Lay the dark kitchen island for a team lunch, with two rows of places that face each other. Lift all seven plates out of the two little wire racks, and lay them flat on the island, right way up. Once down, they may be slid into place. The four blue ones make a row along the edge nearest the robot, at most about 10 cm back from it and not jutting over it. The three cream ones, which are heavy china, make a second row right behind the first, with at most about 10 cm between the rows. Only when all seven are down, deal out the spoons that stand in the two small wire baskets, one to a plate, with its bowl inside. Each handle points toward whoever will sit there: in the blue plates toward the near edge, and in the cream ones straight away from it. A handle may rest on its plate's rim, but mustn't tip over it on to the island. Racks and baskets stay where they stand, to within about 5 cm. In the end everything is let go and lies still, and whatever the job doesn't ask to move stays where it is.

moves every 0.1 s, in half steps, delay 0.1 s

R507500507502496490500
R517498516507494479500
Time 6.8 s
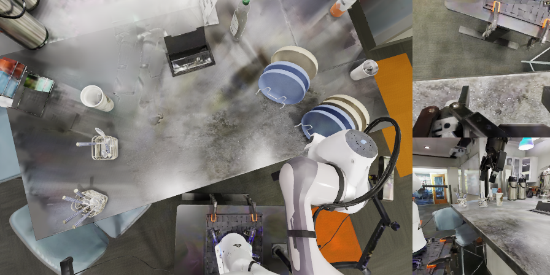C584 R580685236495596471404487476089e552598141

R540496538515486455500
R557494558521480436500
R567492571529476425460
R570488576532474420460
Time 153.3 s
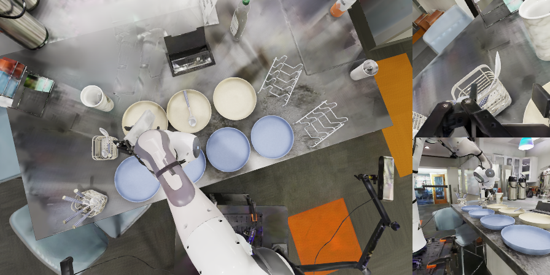C584 R422706275413546516538546580070e526612180

R497508509
R496500503
R498496498
R502494498
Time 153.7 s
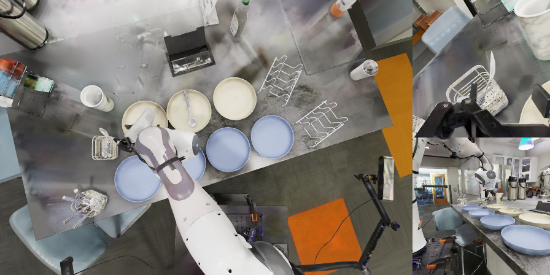C584 R421708276412546516539546580070e525613182

R504496497
R506498497
R506498497
R506498497
R506498497
R506498497
R503498495
R490502498
R473506498
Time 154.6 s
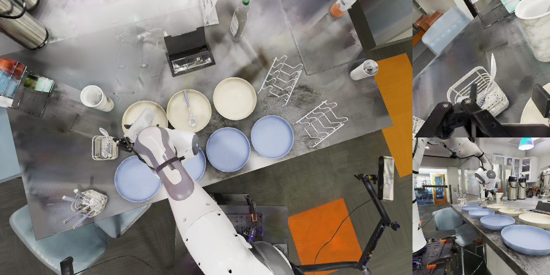C584 R421707277412546516538546580070e525614182

R442518503
R413532511
R398544520
R397554526
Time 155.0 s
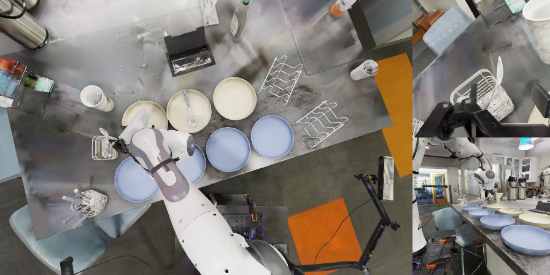C584 R416707275412546515538545581070e523615183

R415554529
R434546532
R452534532498506502500
R464524528
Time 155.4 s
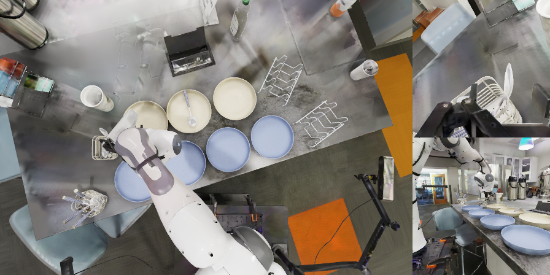C584 R405713276413546514537545581070e518621188

R471516521
R476512516
R480512513
R481512511
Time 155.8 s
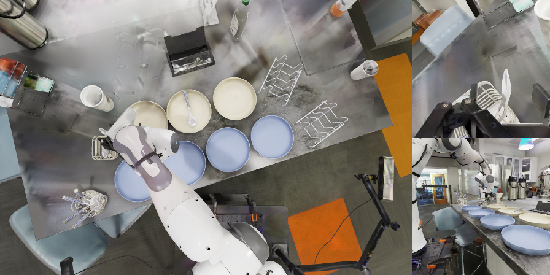C584 R404714278412546515537545581070e517623190

R481514511
R483514509
R485514508500502500460
R489510506500502500460
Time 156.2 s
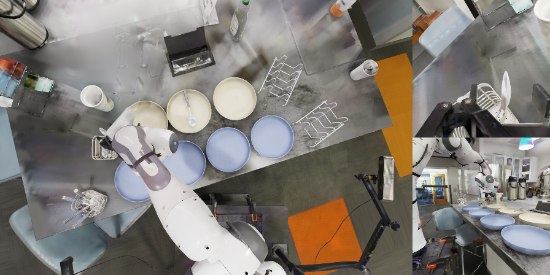C584 R402715278412546516538546580068e516623190

R495506507500500500460
R499500504500500500460
R503498504500500500460
R504496501500500500464
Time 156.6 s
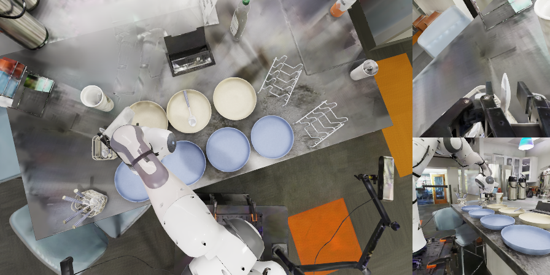C584 R401716279412545516539546580031e515625191

R504498499500500498474
R504498497500500498484
R503500495500500498491
R503500495500500498491
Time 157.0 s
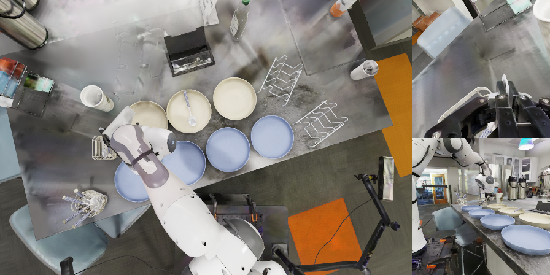C584 R401716280412545517539546580008e515625191

R503500495500500498492
R503500495
R503500495
R503500495
R503498495
R505498495
R505498495
R505498495
R503500495
R503500495
R503500495
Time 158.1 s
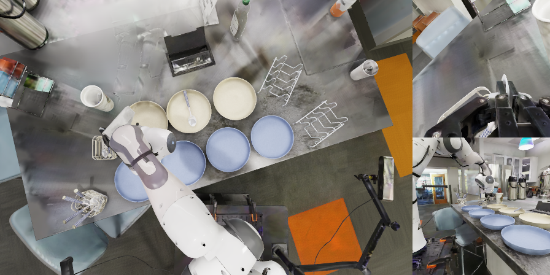C584 R401716280413546517539545580008e514625191

R501500496
hold
hold
hold
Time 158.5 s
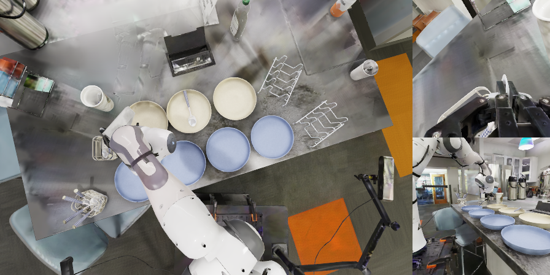C584 R401716279413546517539545580008e515625190

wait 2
R501492504
R501486508
R501468520
R503452530
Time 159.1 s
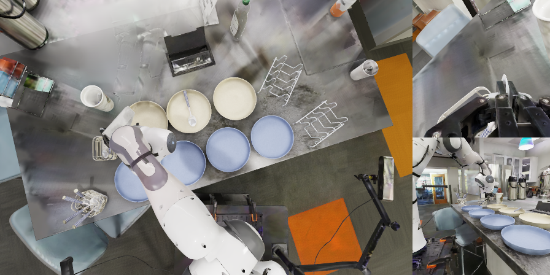C584 R402715279413547516540545580008e515624190

R502438538
R499430545
R495424549501498506492
R494422552499498506492
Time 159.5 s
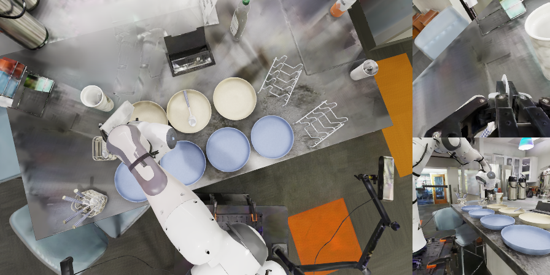C584 R403708284414548517541544580008e516622189

R494406564499496506492
R495388574499496506492
R504394568514484498492
R513410557527470490492
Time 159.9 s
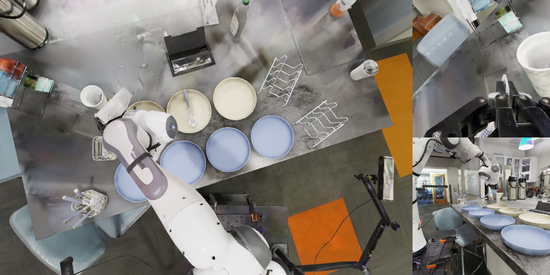C584 R405695292414548517540544580008e517622189

R527446534544454481492
R539478516555442475492
R547506503563434474492
R552520494569430473492
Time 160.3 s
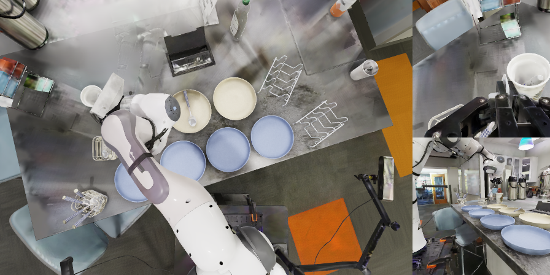C584 R410686296418556510526521594008e519621189

R553530488569426475492
R552534484571424475492
R553542478569422475492
R555546473569422475492
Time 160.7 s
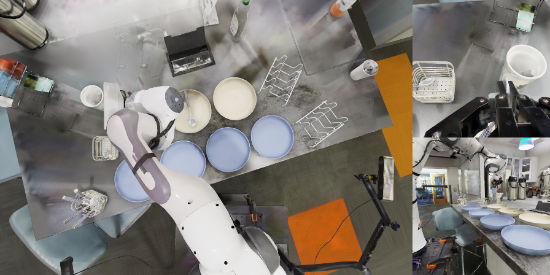C584 R418691295425566505493485599008e520620189

R554550470567420476492
R554552468565420476492
R552554468565418476492
R550556470565418476492
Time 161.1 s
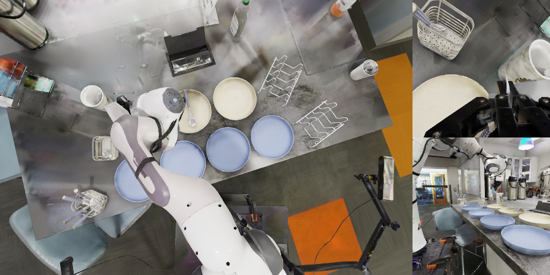C584 R425699292434576502454458579008e522619188

R549556474565418476492
R545558477567420476492
R541560476567420474492
R535562474566418472492
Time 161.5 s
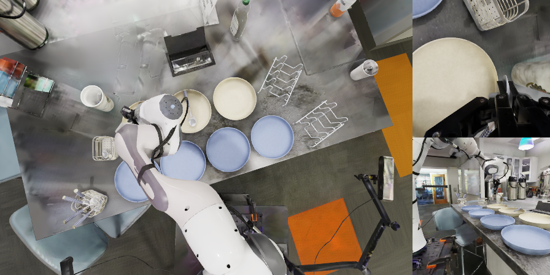C584 R433708289445584504424448539008e522617186

R533562475564418470492
R531564475564418470492
R527566478566420468492
R525568480566420468492
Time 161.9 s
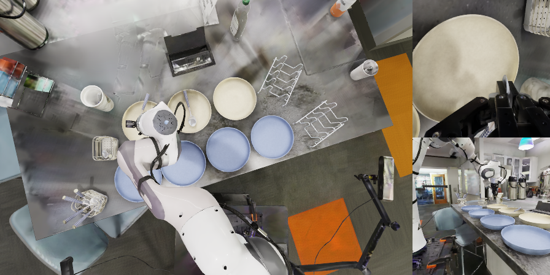C584 R438719286457589512410458491008e522616184

R519576481560428469492
R516584483554434471492
R511582490535454480492
R504582497521472489492
